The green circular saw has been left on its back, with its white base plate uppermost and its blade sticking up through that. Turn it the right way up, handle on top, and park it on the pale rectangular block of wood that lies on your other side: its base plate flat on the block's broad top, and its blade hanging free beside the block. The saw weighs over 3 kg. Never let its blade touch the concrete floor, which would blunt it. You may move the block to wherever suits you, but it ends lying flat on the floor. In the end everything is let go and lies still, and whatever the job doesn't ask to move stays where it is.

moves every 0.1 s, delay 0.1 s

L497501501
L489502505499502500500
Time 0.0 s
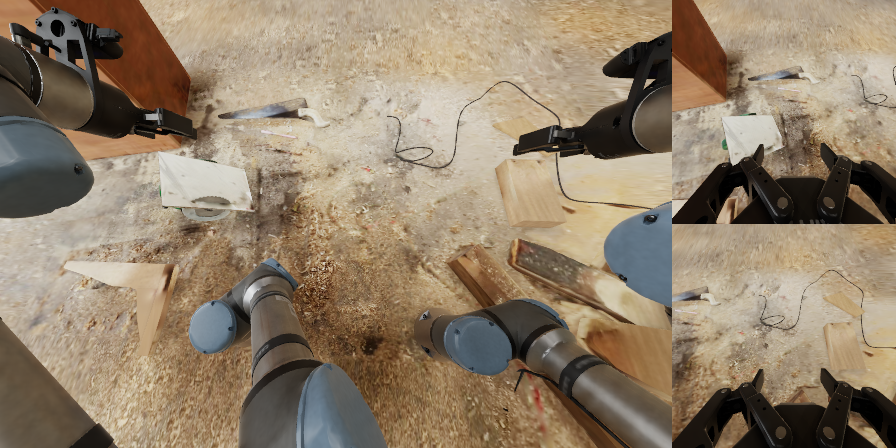C569 R597590322503589546600500493087 L415586334504587549600499493087

L477505511498505501500
L461509517497508501500
L444514523496511501500
L427520526496513501500
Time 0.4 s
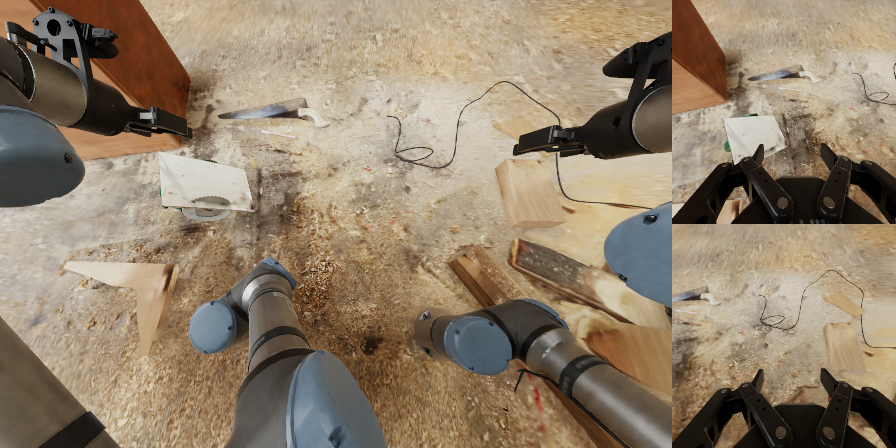C569 R597590322503589546600500493087 L409588337506588547599500489087

L412526527496516501500
L398532526496518500500
L388538522497519500500
L380544516498520499500
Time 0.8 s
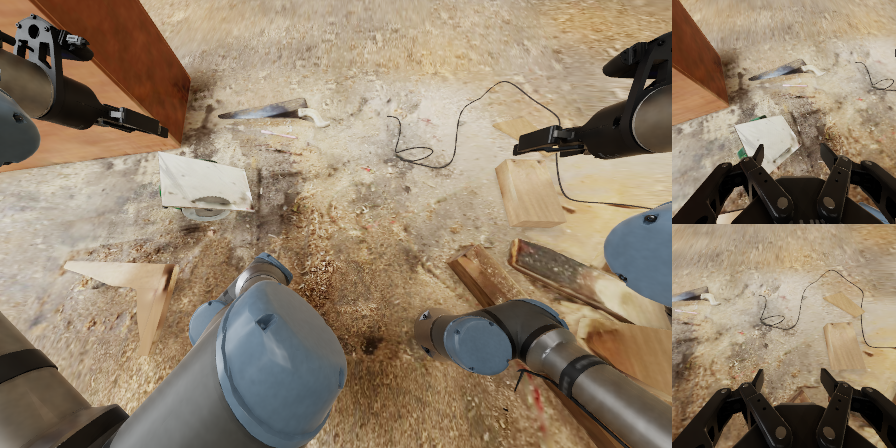C569 R597590322503589546600500493087 L387594343511590542597500476087

L406536510499515499500
L404539504501515499500
L403543498502515498500
L397549493504516498500
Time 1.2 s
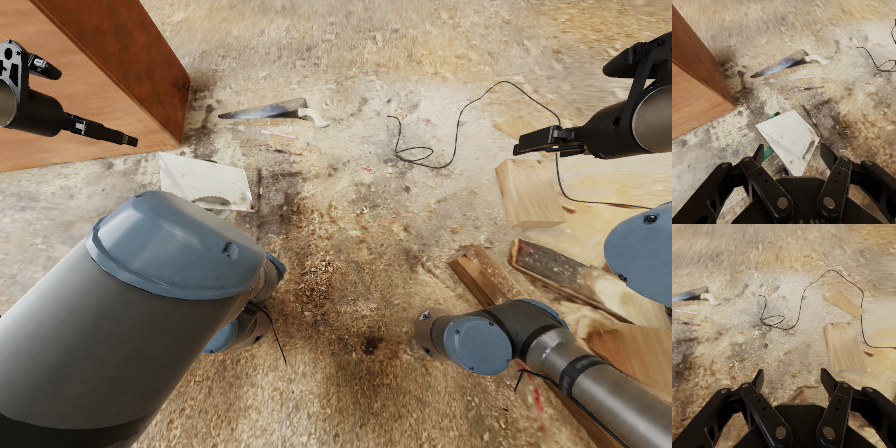C569 R597590322503589546600500493087 L365603346517590540593499464087

L396552487505516498500
L401553483506515498500
L413549481506513498500
L428542481505511499500
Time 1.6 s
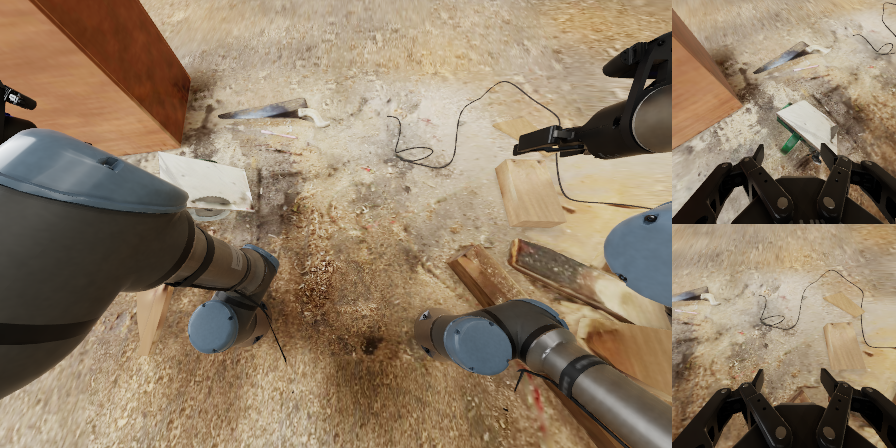C569 R597590322503589546600500493087 L338616343524588541587499451087

L447532485504508499500
L466521489503505499500
L480512494502503499500
L490506497
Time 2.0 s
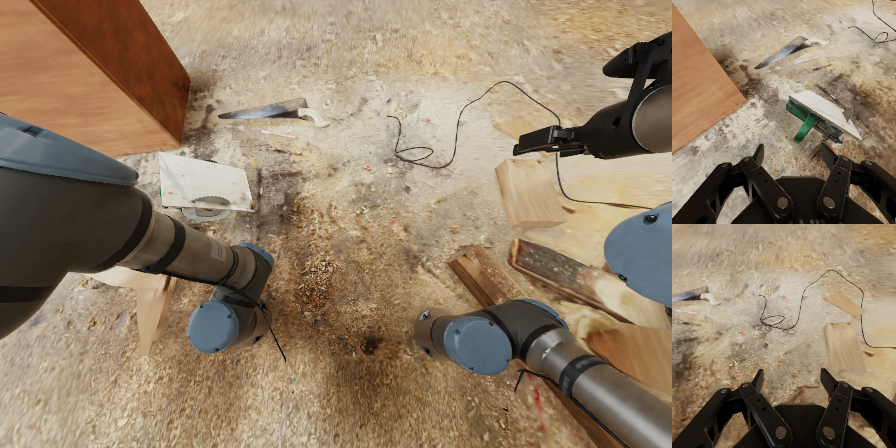C569 R597590322503589546600500493087 L327623340528587542584500445087

L495503498
L497501499
hold
hold
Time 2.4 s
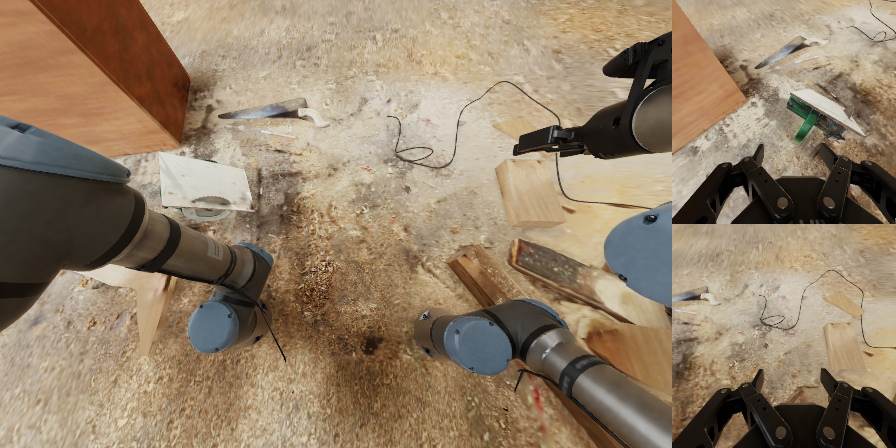C569 R597590322503589546600500493087 L325624339528586542583500445087

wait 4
L501503500500501500500
L500513501500505499500
L500527501500512498500
L501544501501519495500
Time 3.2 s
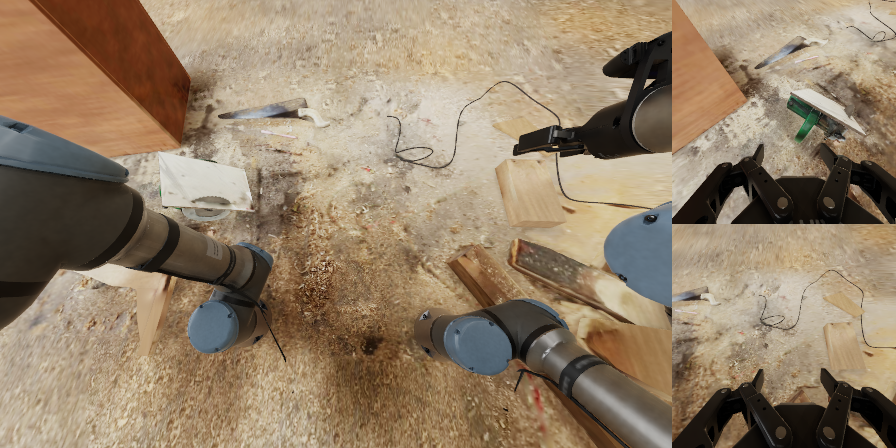C569 R597590322503589546600500493087 L325625339529586542583499444087

L502560501503526493500
L505572501505531491500
L508580500507534489500
L511583499509535488500
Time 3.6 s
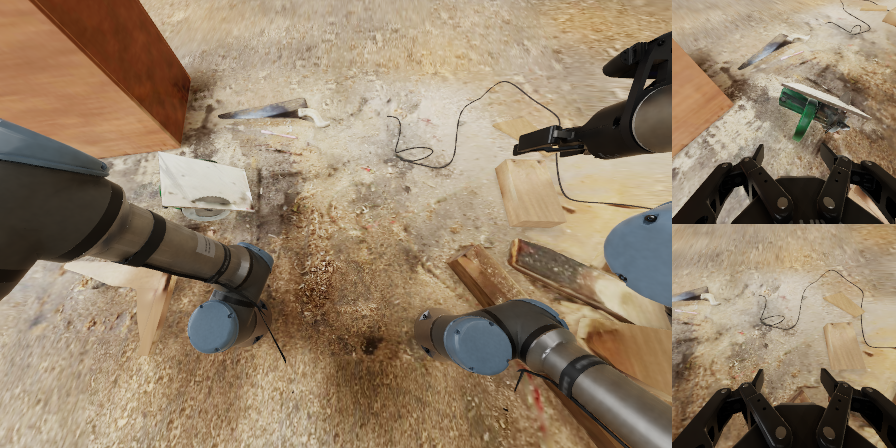C569 R597590322503589546600500493087 L325638340541583537570497429087

L514581498510534488500
L515574497510531488500
L515563497510526489500
L512547498508519491500
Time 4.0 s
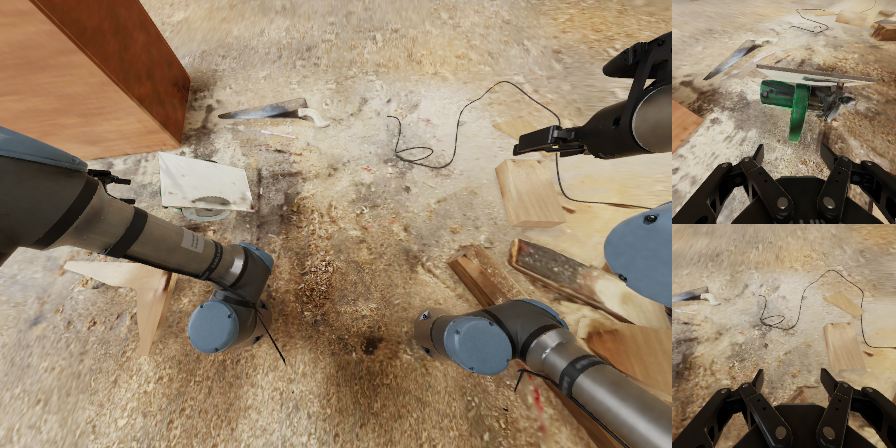C569 R597590322503589546600500493087 L328659339560575528545497411087

L509531499506513494500
L506518499503507497500
L503509500502504498500
L502504500
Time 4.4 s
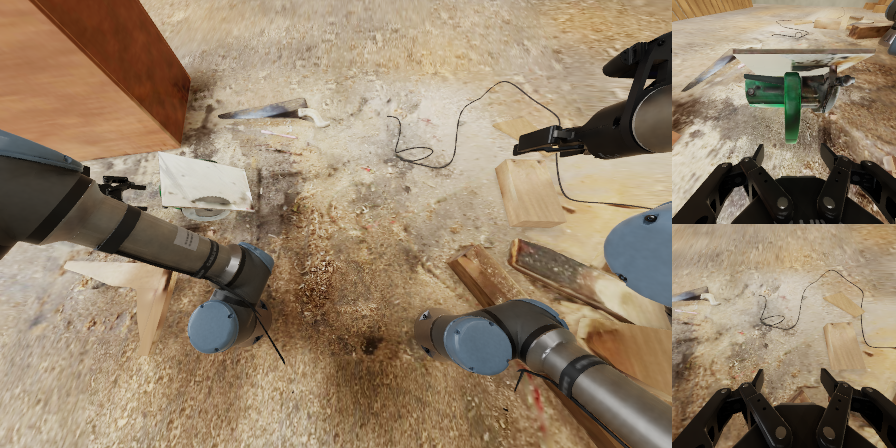C569 R597590322503589546600500493087 L330666339566571525536500407087

L501502500
hold
hold
hold
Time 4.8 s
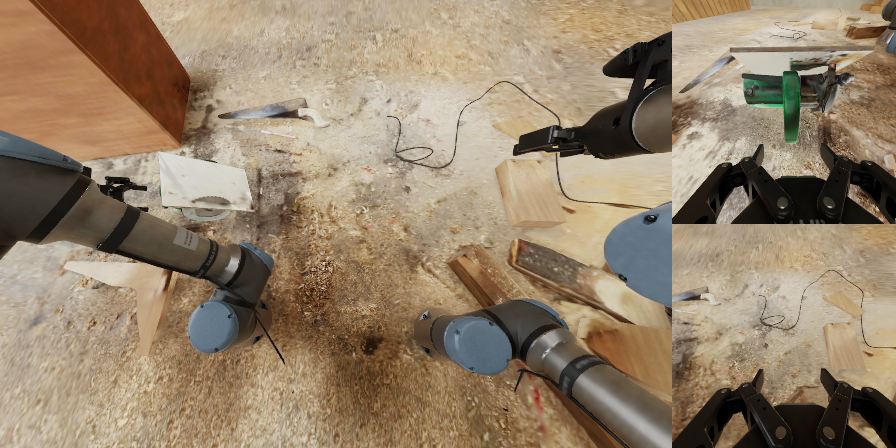C569 R597590322503589546600500493087 L330667339567570525535500406087

hold
hold
L504504502500500501460
L508508503500500501460
L512512504500500501460
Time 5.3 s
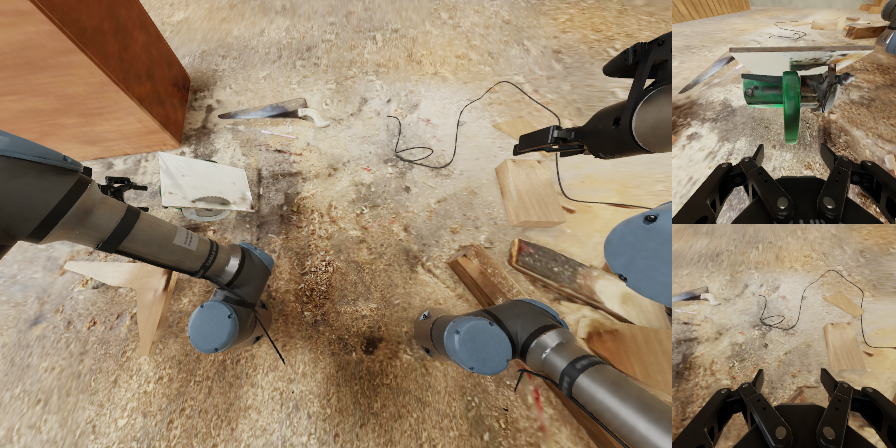C569 R597590322503589546600500493087 L331667339567570525534500406087

L514513504
L514513505500500500474
L513513505500500500489
L511511504
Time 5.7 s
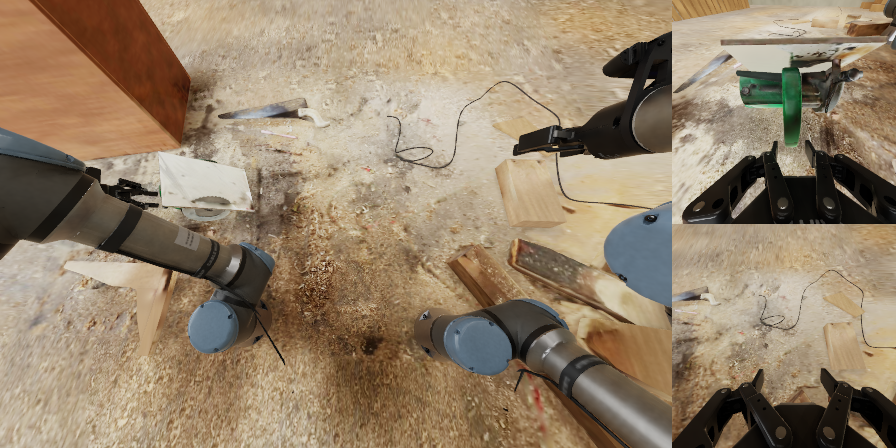C569 R597590322503589546600500493087 L334670340567571524534500406047

L510510504
L509509503
L508508503
L508508503
